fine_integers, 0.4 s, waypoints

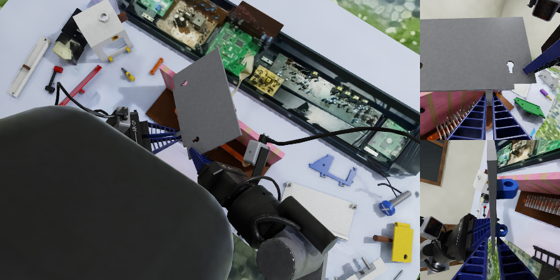R 219 11 267, 30 84 -45, 25 -52 -81, 15. L 233 67 229, 66 -73 -17, -69 -69 22, 10. Camera 145 -71 989, 15 10 -98, 54 -84 0
21932,1094,26747,-20665,-859,-4791,1530,23332,6711,22887,19135,-5968,14600,994

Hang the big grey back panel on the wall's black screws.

21937,1057,26664,-20612,-849,-4647,0,23332,6711,22887,19061,-6009,14659,2244
